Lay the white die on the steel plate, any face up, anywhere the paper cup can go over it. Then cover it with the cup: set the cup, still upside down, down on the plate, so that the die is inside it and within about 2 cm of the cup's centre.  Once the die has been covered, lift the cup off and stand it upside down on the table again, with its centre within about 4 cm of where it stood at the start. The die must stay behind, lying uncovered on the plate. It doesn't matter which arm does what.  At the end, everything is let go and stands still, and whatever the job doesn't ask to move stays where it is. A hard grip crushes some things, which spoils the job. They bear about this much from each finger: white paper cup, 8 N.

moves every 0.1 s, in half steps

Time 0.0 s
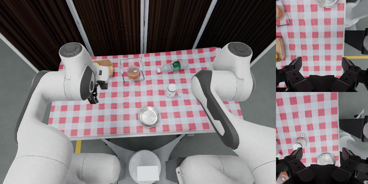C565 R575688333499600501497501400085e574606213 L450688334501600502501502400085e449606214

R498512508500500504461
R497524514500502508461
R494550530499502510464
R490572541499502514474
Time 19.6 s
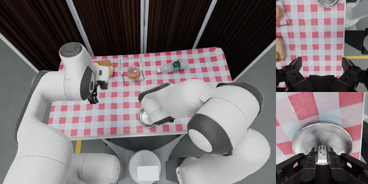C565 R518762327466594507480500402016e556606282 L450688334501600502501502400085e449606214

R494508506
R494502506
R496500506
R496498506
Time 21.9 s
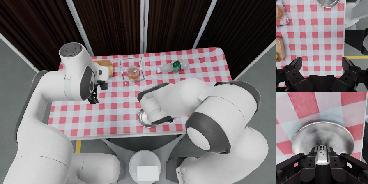C565 R517763327466594507480500402016e555607283 L450688334501600502501502400085e449606214

hold
hold
hold
hold
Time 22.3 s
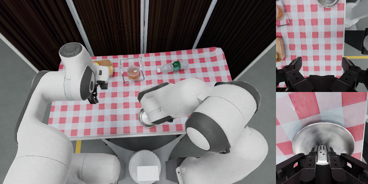C565 R517763328466594507480500402016e555607283 L450688334501600502501502400085e449606214

hold
R498500500498500500524
R498500500498500500524
R498498500498500500524
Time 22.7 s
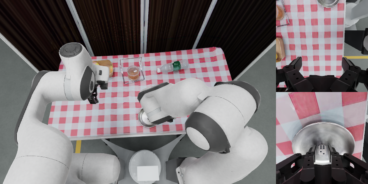C565 R517763328466594507480500402030e555607283 L450688334501600502501502400085e449606214

R498500500498500500515
R500500498498500500506
hold
hold
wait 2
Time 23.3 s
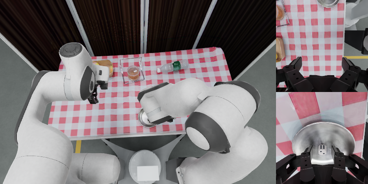C565 R517763328466594507480500402040e555607283 L450688334501600502501502400085e449606214

hold
hold
hold
R500484496
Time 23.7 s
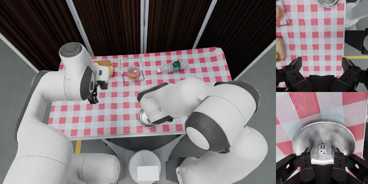C565 R517763328467594507480500402040e555607283 L450688334501600502501502400085e449606214

R500470496
R502440496
R502410496
R514374503502500498538
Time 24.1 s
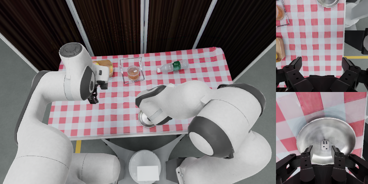C565 R516758330468595505480499402042e557605278 L450688334501600502501502400085e449606214

R525350511500500494538
R549368527499502490535
R570394540499504488526e557470383
R583422551499504488516
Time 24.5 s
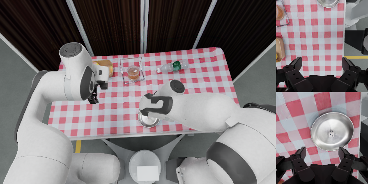C565 R519742336473596506481501402074e564599262 L450688334501600502501502400085e449606214

R566454534496504492507
R560476540496502492500
R553488549494502492500
R556492567494500492500
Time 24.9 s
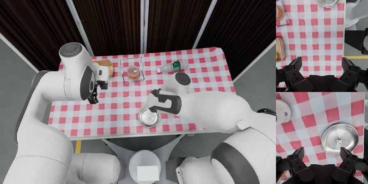C565 R529738342479598506480502402078e567598260 L450688334501600502501502400085e449606214

R545494559496500494500
R546498565494500494500
R548502569494500494500
R554502577492500492500
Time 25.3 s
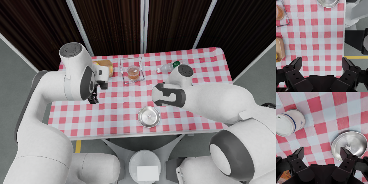C565 R536738351484599505480502402078e568599265 L450688334501600502501502400085e449606214

R542502563494500494500
R542502565494502494500
R540502562494500494500
R541502560494500492500
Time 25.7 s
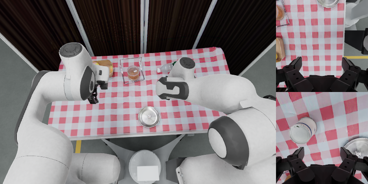C565 R543738360488599504480502402078e569601271 L450688334501600502501502400085e449606214

R533500550494500494500
R529500544494500494500
R526500538494500494500
R524500535494500494500
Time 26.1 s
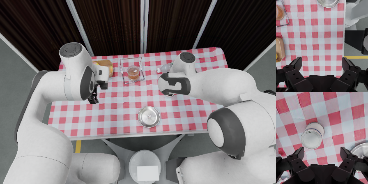C565 R547738365492600503480502402078e570602276 L450688334501600502501502400085e449606214

R522498531494500494500
R520498529494502496500
R517498521494502496500
R517498519494500496500
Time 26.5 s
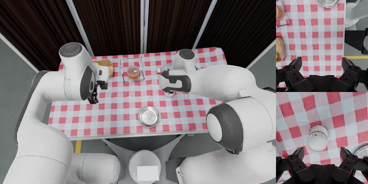C565 R549739369495600502480501402078e570603278 L450688334501600502501502400085e449606214

R517498519494500494500
R517498521494500492500
R515498521494500492500
R511498517496500494500
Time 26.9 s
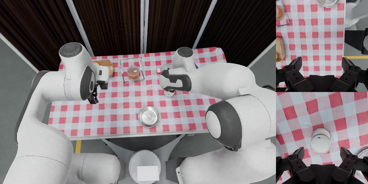C565 R551739371499600501480501402078e571603280 L450688334501600502501502400085e449606214

R507498510
R506498506
R504496504
R504496504
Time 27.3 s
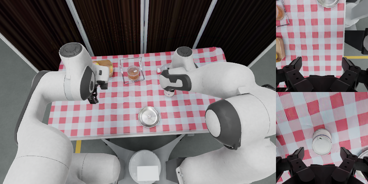C565 R551739371500600501480501402078e571604281 L450688334501600502501502400085e449606214

R504496504
R504496504
R504496504
R502496504
R502498504
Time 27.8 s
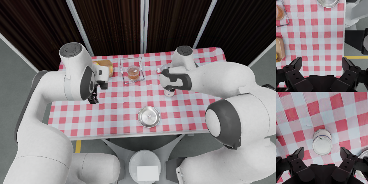C565 R552738371500600500480501402078e571604281 L450688334501600502501502400085e449606214

hold
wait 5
R500510500
R500524500
R500536500
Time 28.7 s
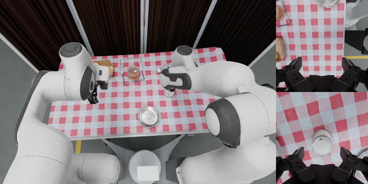C565 R552740371501600499480499402078e571604282 L450688334501600502501502400085e449606214

R498544502
R498544506
R497538510
R495532512506500502477
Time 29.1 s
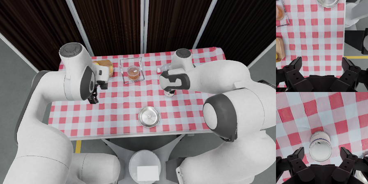C565 R552745370501600497480498402076e570606286 L450688334501600502501502400085e449606214

R495526512506500502477
R495526512506500502481
R495524510506500500491
R497524510506500500500
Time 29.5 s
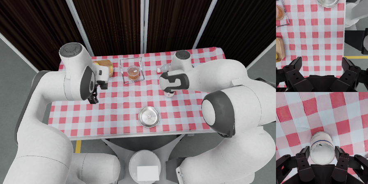C565 R552748370500600497480497402055e570607288 L450688334501600502501502400085e449606214

R495522510506502500500
R495522510506502502500
R496522508506502502500
R496524508506502502500
R496524508506502502500
R496524508506502502500
R496524508506502502500
R496522508506502500500
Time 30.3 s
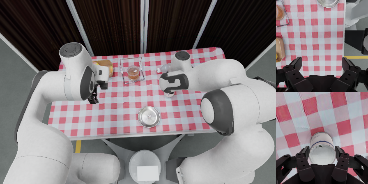C565 R552750371501600497481497402055e570608289 L450688334501600502501502400085e449606214

R496522508506502500500
R496522508506502502500
R496520508506502502500
R496520508506502502500
R496518508506502502500
R500500500500500500500
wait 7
R500504500504500500500
R500506500506500502500
R500506500506500502500
R500506500506500502500
R500506500506500502500
R500506500506500502500
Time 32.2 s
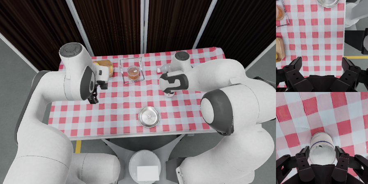C565 R552750371501600497481498402055e570608289 L450688334501600502501502400085e449606214

R500506500506500502500
R500506500
R500506500
R500506500
R500490500
R500476500
R494446494
R489418485
R468420460
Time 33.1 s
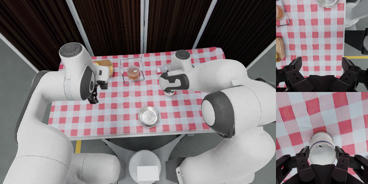C565 R552746372501600500481500402055e570607287 L450688334501600502501502400085e449606214

R450432431
R433452406
R447470415
R449482413
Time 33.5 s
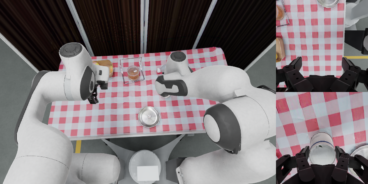C565 R545741365501600500483501401055e569603279 L450688334501600502501502400085e449606214

R451486413
R443490409
R450490423
R448488423502506502500
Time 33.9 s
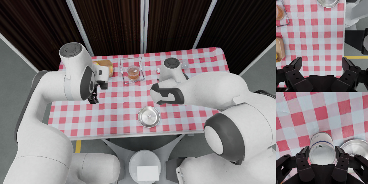C565 R537741354501600498483498401055e567601273 L450688334501600502501502400085e449606214

R446488423504506502500
R441490416504506504500
R452490429506504504500
R450490427506504504500
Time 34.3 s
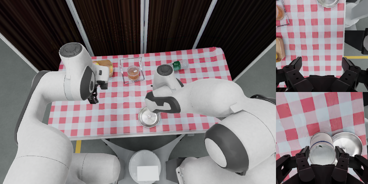C565 R529742344501600498483498401055e566600269 L450688334501600502501502400085e449606214

R454490431506506502500
R454490431506506502500
R465490446506506502500
R471490452506504504500
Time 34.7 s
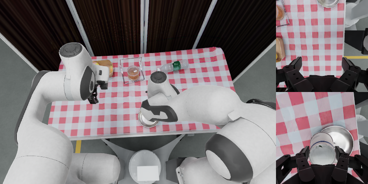C565 R522742337502600498483498401055e565600265 L450688334501600502501502400085e449606214

R476488459504506504500
R478490461504506504500
R480490465504506502500
R482490467506504502500
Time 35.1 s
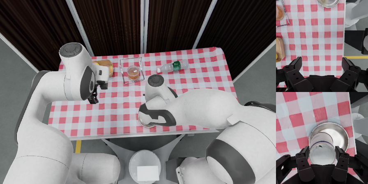C565 R519742333501600498483498402055e564599263 L450688334501600502501502400085e449606214

R488490473506504502500
R489490475506504502500
R489490475504504504500
R489490475504504504500
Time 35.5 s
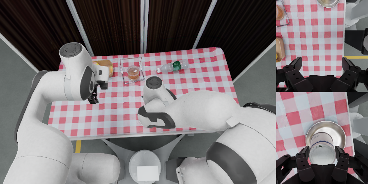C565 R517742330501600498483498401055e564599263 L450688334501600502501502400085e449606214

R487490475504506504500
R491490479506504502500
R495488484506504502500
R497488486506504502500
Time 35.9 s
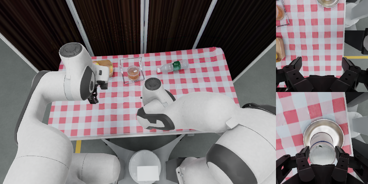C565 R516742329501600498483498402055e564599262 L450688334501600502501502400085e449606214

R501488488506504502500
R501490488506504502500
R501490488506504502500
R501490488506504502500
R499490490504504502500
R499490490504504502500
R501490490504504502500
